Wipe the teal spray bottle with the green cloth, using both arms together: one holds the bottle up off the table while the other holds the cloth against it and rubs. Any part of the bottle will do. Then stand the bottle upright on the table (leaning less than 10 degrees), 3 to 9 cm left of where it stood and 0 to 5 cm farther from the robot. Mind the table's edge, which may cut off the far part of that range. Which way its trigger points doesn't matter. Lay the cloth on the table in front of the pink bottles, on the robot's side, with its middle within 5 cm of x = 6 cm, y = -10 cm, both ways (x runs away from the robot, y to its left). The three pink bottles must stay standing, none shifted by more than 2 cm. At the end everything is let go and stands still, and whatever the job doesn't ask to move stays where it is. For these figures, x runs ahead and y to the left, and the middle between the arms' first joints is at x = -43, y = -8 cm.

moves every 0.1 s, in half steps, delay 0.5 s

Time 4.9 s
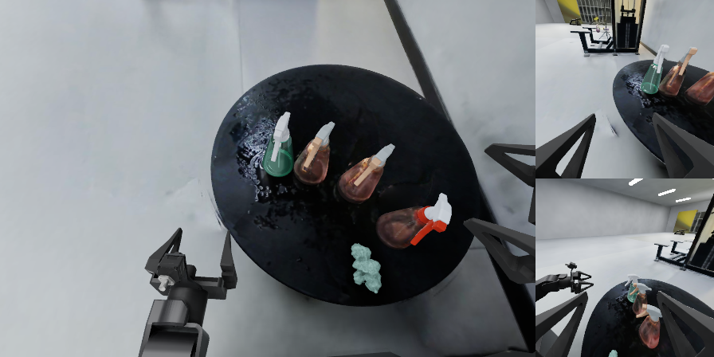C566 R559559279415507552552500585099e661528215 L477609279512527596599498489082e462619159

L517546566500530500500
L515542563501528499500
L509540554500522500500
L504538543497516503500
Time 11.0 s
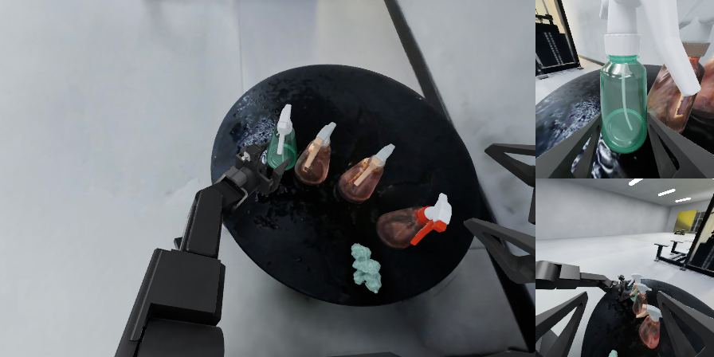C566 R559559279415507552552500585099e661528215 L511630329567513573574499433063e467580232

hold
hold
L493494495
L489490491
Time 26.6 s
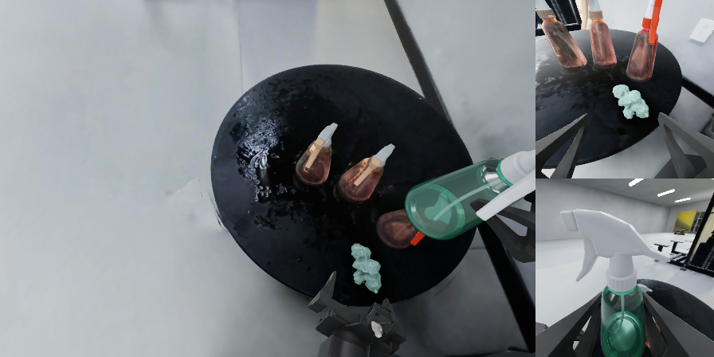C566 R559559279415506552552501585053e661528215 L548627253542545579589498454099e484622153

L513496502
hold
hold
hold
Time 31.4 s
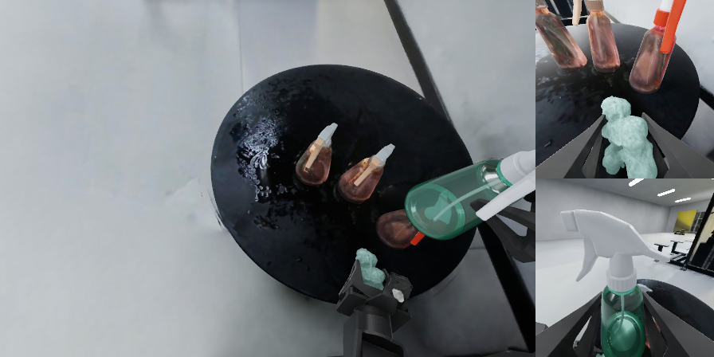C566 R559559279415506552552501585053e661528215 L554626261532549581593501462050e482621175

L507362507516518491490
L509368516513520491490
L509404530510510493490
L510438537509500495490
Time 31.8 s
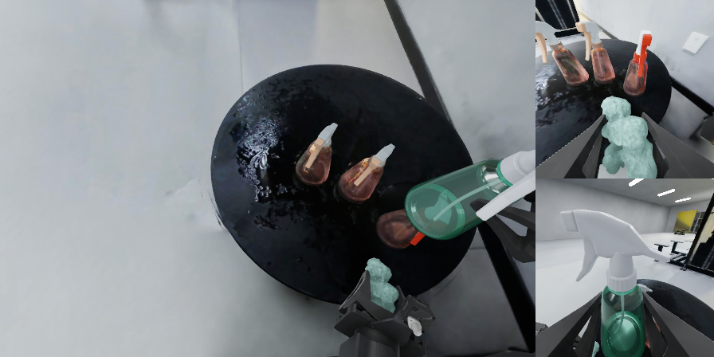C566 R559559279415506552552501585053e661528215 L551609255543546578588499452050e474619178

L520470528
L523476525
L517474525
L515478522
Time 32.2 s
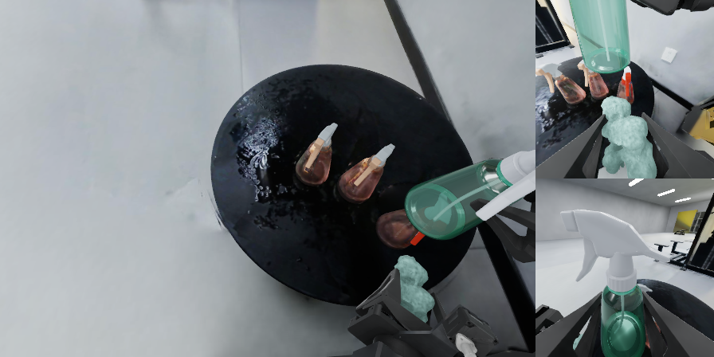C566 R559559279415506552552501585053e661528215 L552586257555540574580501440050e472615190

L515480519
L516478520
L516474520e509484533
L513476518e506484533
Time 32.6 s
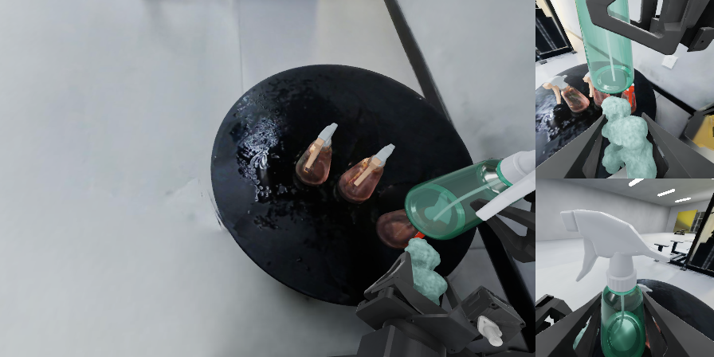C566 R559559279415506552552501585053e661528215 L554583260554539574580501441049e474613195

L514480512
L514490503
L513494502
L514492501
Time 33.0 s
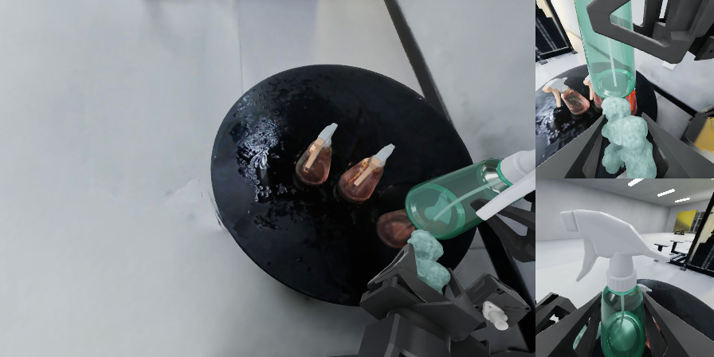C566 R559559279415506553553500585053e661528215 L555583263554540574581500441049e475612198

L514492501
L511492500
L510492499
R497500497 L507494499
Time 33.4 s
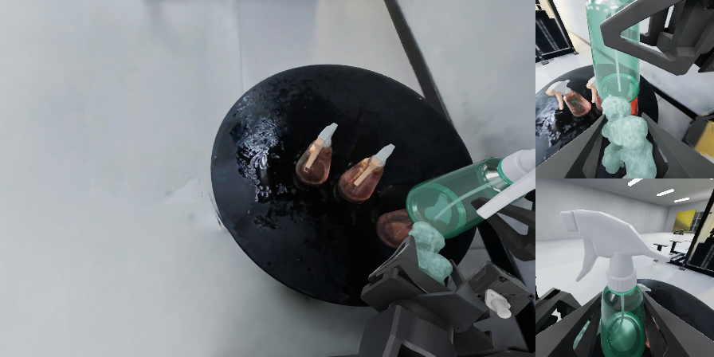C566 R560559279415506553553500585053e661528215 L555581264554539575581500442049e475611200

R497500497 L506494500
R497500497 L503498500
R497500497
R497500497
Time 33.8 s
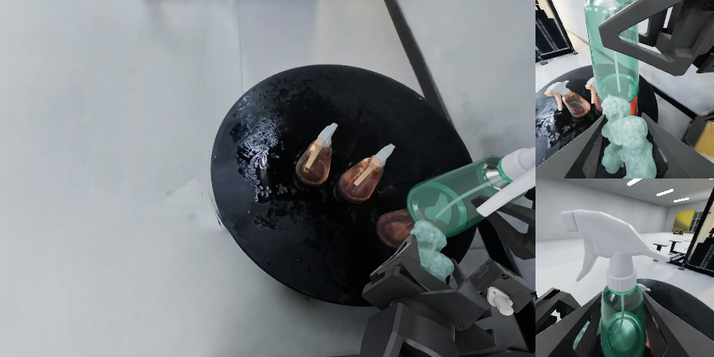C566 R560559280416507553553500585053e661528215 L556581264554539575581500441049e475611201

R497500497
R497500497 L506490495
R497500497 L509482486
R497500497 L510456490
R497500497 L507434499
R497500497 L503424506507500496490e511466556
R497500497 L497434508507498496490e501466551
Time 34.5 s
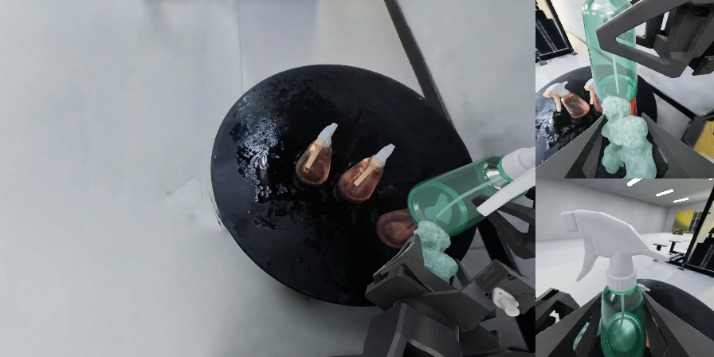C566 R560559280416506553553500585052e661528215 L557580264555539574581499441049e477610202

R497500497 L490482504
L487516498
L485554492
L481578488e458526454
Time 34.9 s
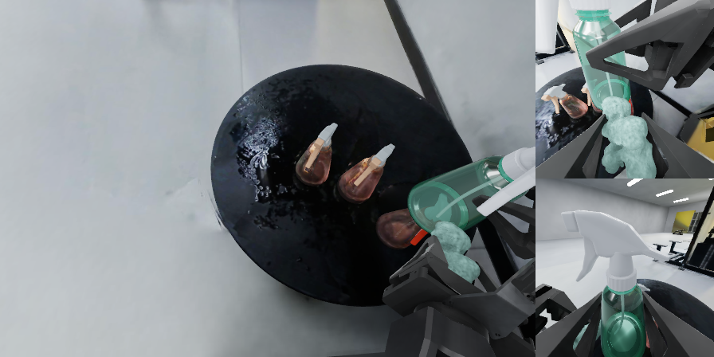C566 R560559280416506553553500585052e661528215 L559574263555541573580499440049e480608206

R497498497 L478586488491498505490e455522457
L478574493493496507490
L483532502496496504490
L484512504494496505490
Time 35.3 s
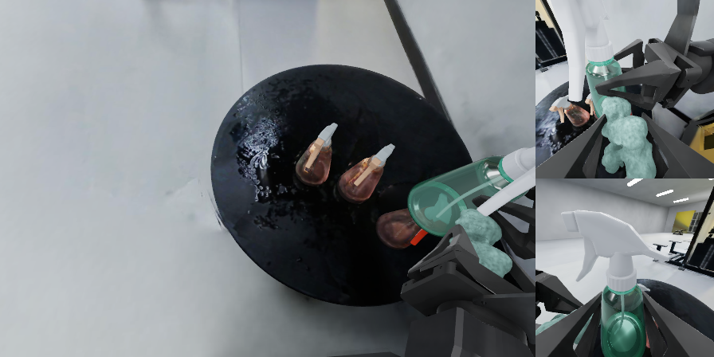C566 R560559280416506553553500585052e661528215 L561568264557534575580500439049e480605210

L485478511496494504490
L490446515
L494434514504496499490
L490442515506496495490e500472538
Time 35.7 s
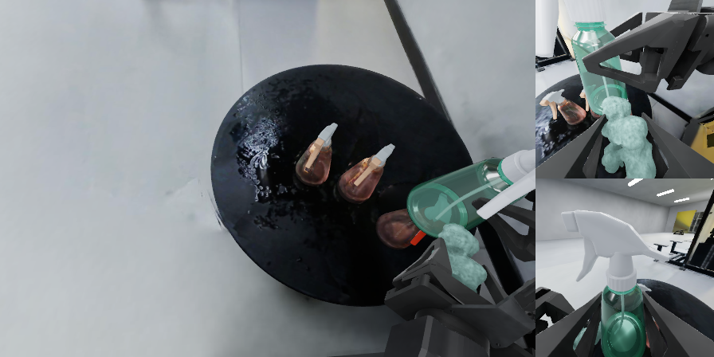C566 R560559279415506553553500585052e661528215 L560576262558535574579500439049e476607207

L478484512503494497490e481488515
L480514505
L477548499
L476572495
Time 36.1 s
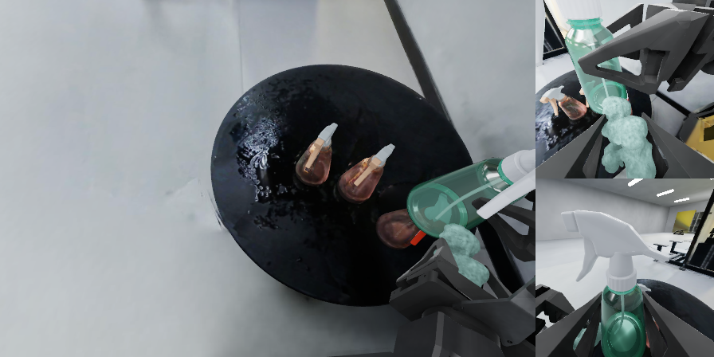C566 R560559279415506553553500585052e661528215 L561572262556540572579501438049e478605210

L475582493493494504490
L473578498491494505490
R501498504 L477538505494494505490
L480512508494494505490
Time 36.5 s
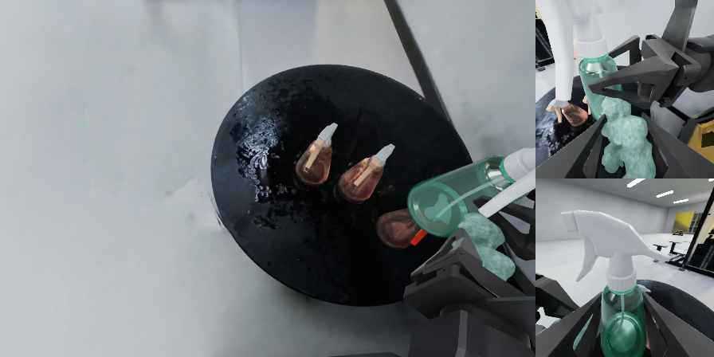C566 R560558280415506553553500585052e661528215 L561568263557536574579500439049e478603213

L484476512497496503490
L488446517
L491436517504496499490
L490440515504494496490
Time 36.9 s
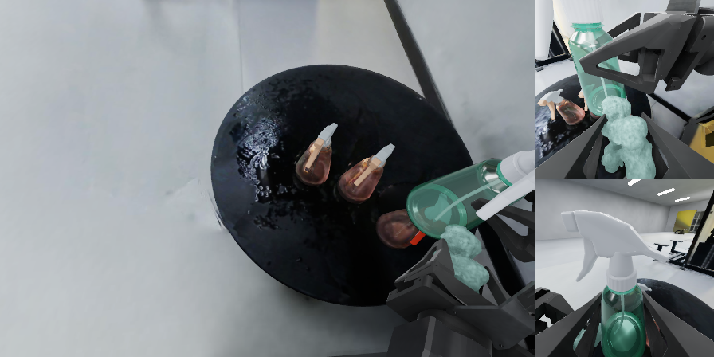C566 R560559279415507552553501585052e661528215 L561576262558536574579499439049e475606208

L483482511502494496490e487488512
L481508506503494494490e475500496
L480542499
L476568495
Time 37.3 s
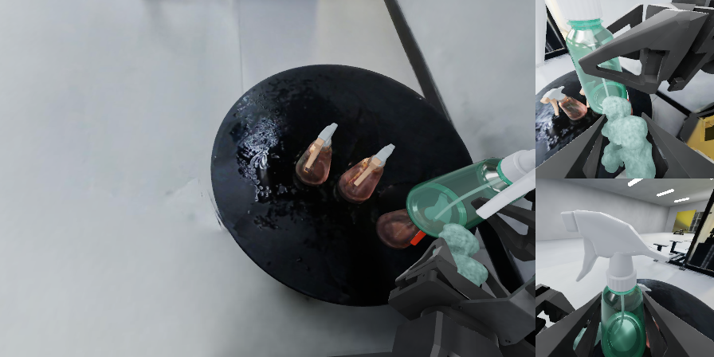C566 R560559280415506553553500585052e661528215 L561572263556540572579501438049e476604212

L475578493494496505490
L475576493493496507490
L480536502494496505490
L483510505493496504490
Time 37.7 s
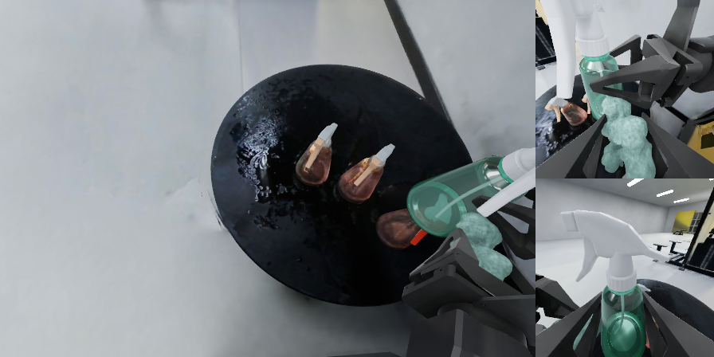C566 R560559280415506553553500585052e661528215 L561569263557535574579500439049e477603213

L487474509
L488444514
L492432515503496497490
L491442514504496496490
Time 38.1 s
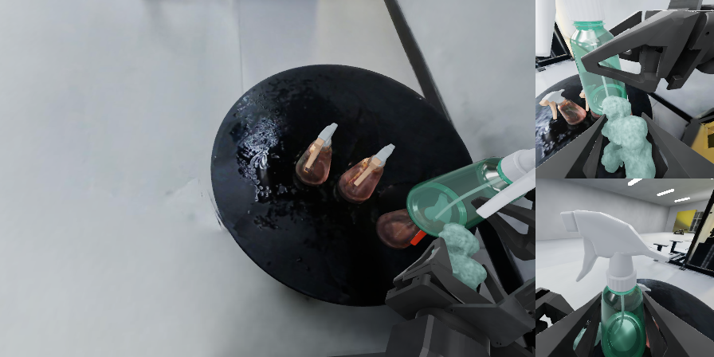C566 R560559280415507553553500585052e661528215 L560577262557536574579500439049e474604210

L485468511503496497490
L483484508502494496490
L483490508502494496490
L484492506502496496490
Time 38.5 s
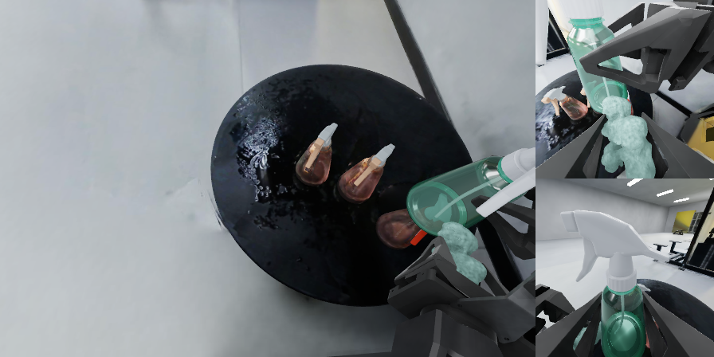C566 R560559280415506553553500585052e661528215 L560573263555541573579501439049e475602213

L484492506
L481492506500494497490
L484496506
L488498505
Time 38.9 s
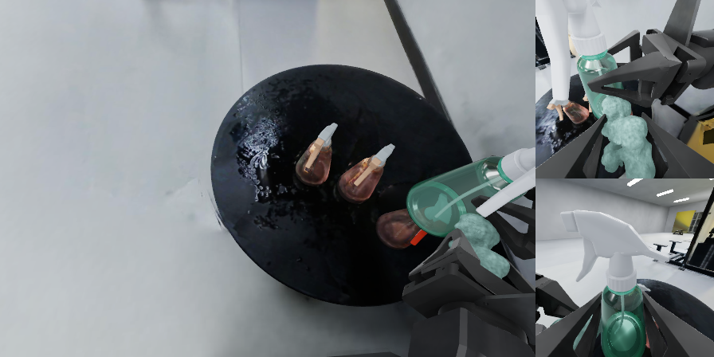C566 R560559280415506553553500585052e661528215 L561569263556540573579502439049e477600217

L491502502
L494502503
L497502503
L499504501
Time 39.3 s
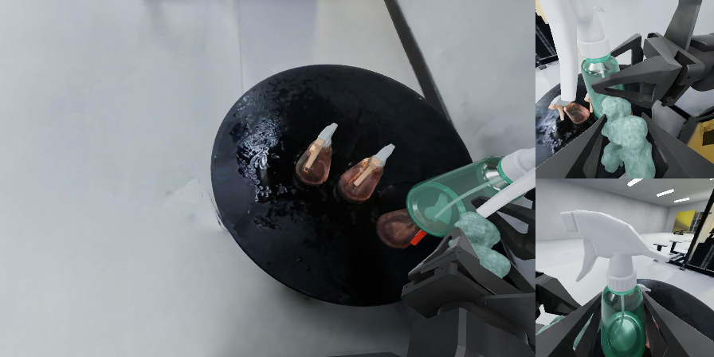C566 R560559280415506553553500585052e661528215 L560568264556539573580501439049e477600217

hold
L480510478
L459518456
L466520460
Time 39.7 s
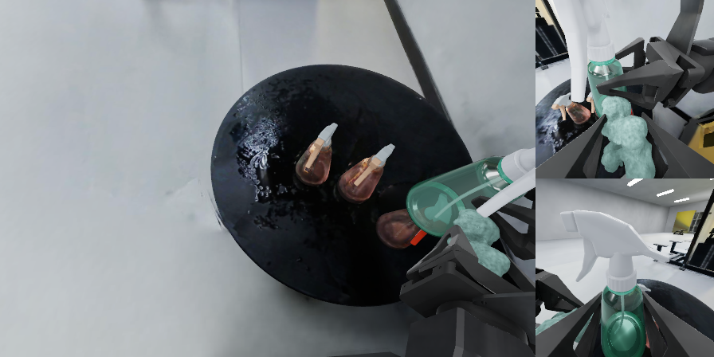C566 R560559280415506553553500585052e661528215 L560567264555538574580500440049e475601215

R505502506 L467534476499506501490
R505502506 L465546489499508501490
R504502504 L445568491493506507490
R504502504 L453572505493506507490
R503500503 L468562519496508504490
R503502503 L469572529494506505490
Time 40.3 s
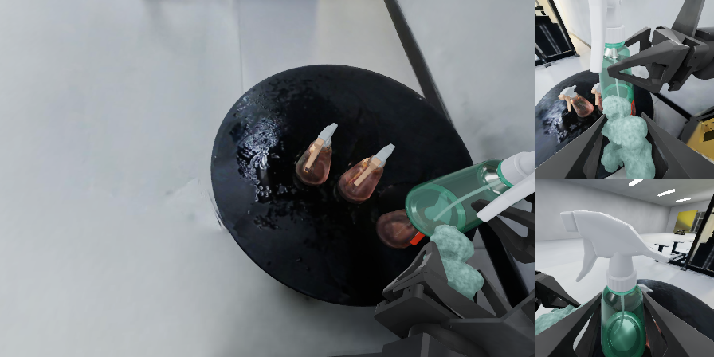C566 R559559279415506552552501585052e661528215 L554569260556536575580500440049e468603210

R503502503 L474564524493500507490
R503500503 L474566522491502508490
L478566523493508504490
L462582535491504508490
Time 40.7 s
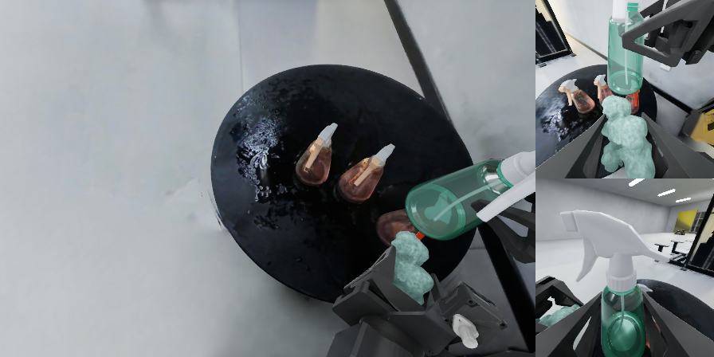C566 R559559279415506552552501585052e661528215 L546578260559537572578500437049e458604204

L468568527491500508490
L478566520491502505490
L484570521493506504490
L469590531490502507490
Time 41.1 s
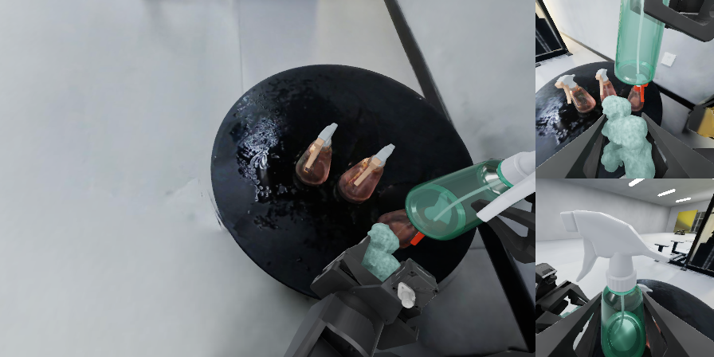C566 R559559279415506552552501585052e661528215 L542587265561538569575500434049e450603201

L474572524490500507490
L482570522490502507490
L491572522493506504490
L485588531493504507490
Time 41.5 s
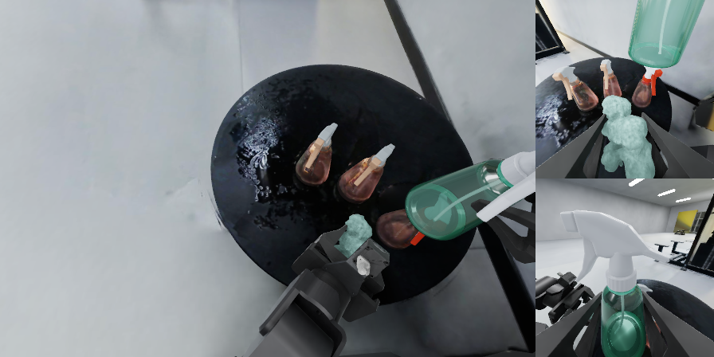C566 R559559279415506552552501585052e661528215 L538596271563539567573501432049e445601199

L488568522493502507490
L499566520491504505490
L516564520496508504490
L515578525493506507490e527504521
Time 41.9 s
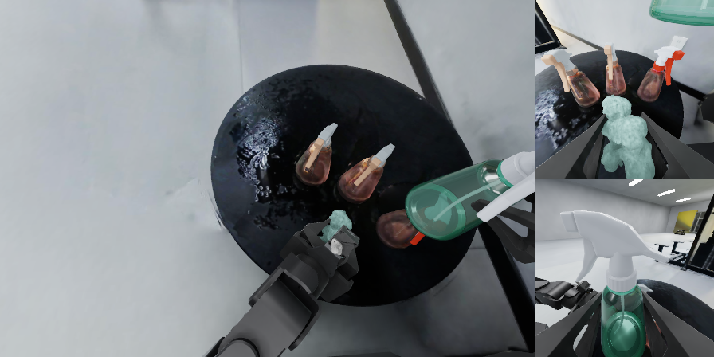C566 R559559279415506552552501585052e661528215 L535607276563542565572500430049e443600199

L519560515493506504490e529506517
L519548509
L514544506
L511544506
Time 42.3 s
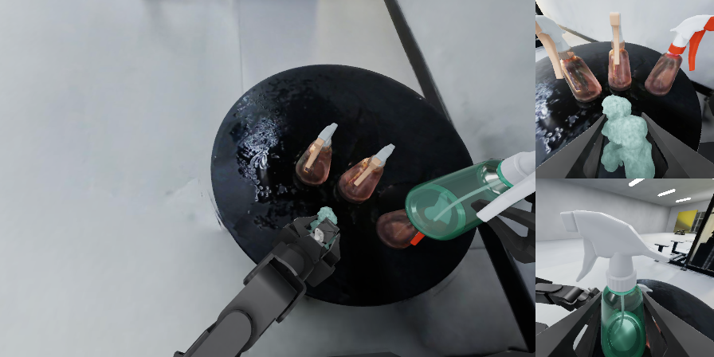C566 R559559279415506552552501585052e661528215 L532621282563544564571500429049e444600200

L516538499
L519530496
L519526496
L519524496
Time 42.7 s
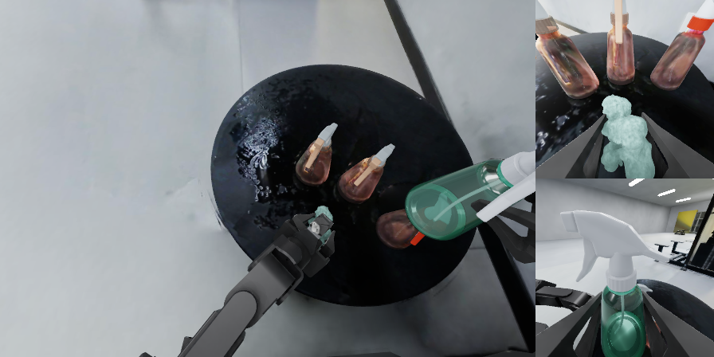C566 R559559279415506552552501585052e661528215 L533629285564546562570500428049e447601201

L519522496
L517520498
L517520498
L516514496
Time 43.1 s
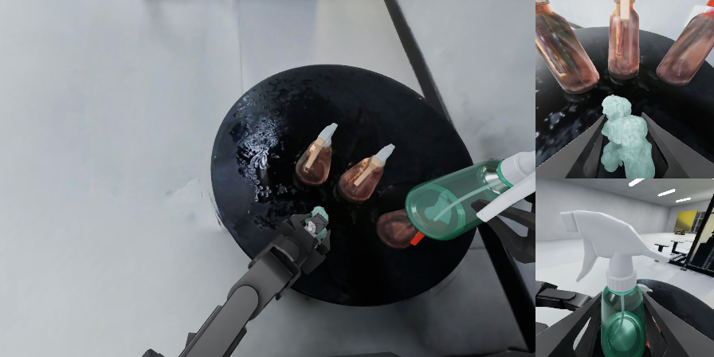C566 R559559279415506552552501585052e661528215 L533635286563546562570499429049e448602202

L517508495
L516506496
L516504496
L517506495
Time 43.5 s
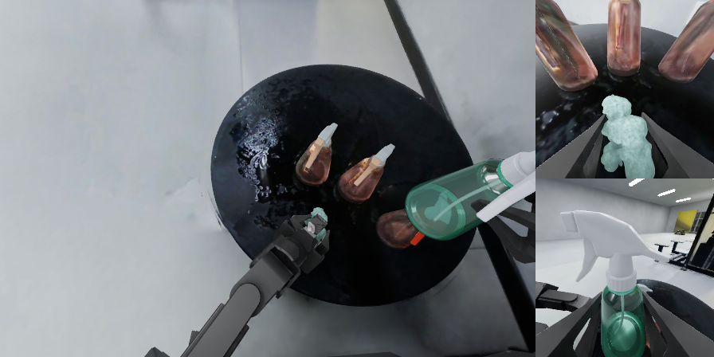C566 R559559279415506552552501585052e661528215 L534639287563546562570499429049e450602202

L512504495
L506506495
L503504497
L501504499
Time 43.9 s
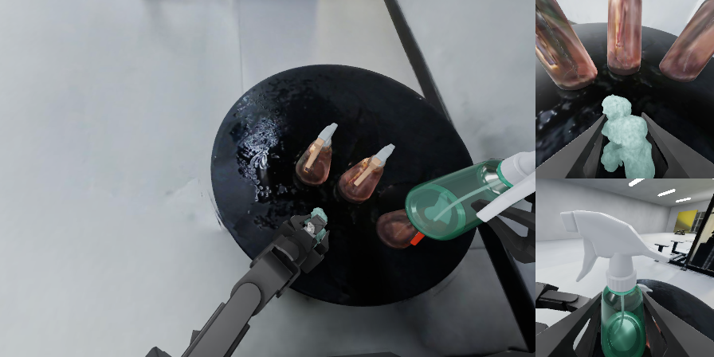C566 R559559279415506552552501585052e661528215 L534639287563546562570499429049e450602203

hold
hold
hold
hold
